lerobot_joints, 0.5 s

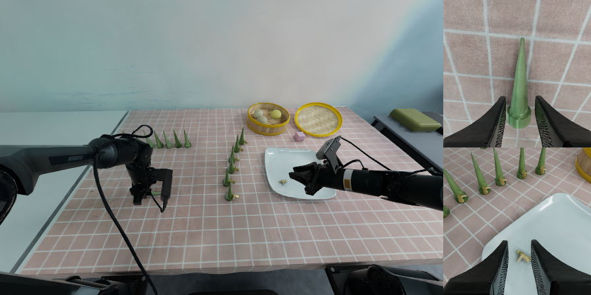R joints -10 76 -22 -90 -40 53, 281 -205 101, 59 54 -60, 67 -74 -1, 23. L joints -10 95 -48 18 48 63, 270 306 32, 2 26 -97, -100 -6 -4, 30. Camera 10 49 515, 69 -3 -72, -4 -100 0
{"right_j1.pos": -10.3, "right_j2.pos": 76.3, "right_j3.pos": -22.4, "right_j4.pos": -89.6, "right_j5.pos": -40.5, "right_j6.pos": 53.4, "right_grip.pos": 23, "left_j1.pos": -10.2, "left_j2.pos": 94.5, "left_j3.pos": -47.6, "left_j4.pos": 18.2, "left_j5.pos": 47.9, "left_j6.pos": 63.4, "left_grip.pos": 30}

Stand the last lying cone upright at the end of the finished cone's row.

{"right_j1.pos": -10.3, "right_j2.pos": 76.3, "right_j3.pos": -22.4, "right_j4.pos": -89.6, "right_j5.pos": -40.5, "right_j6.pos": 53.4, "right_grip.pos": 24, "left_j1.pos": -9.7, "left_j2.pos": 98.9, "left_j3.pos": -48.4, "left_j4.pos": 16.7, "left_j5.pos": 46.3, "left_j6.pos": 64.7, "left_grip.pos": 31}
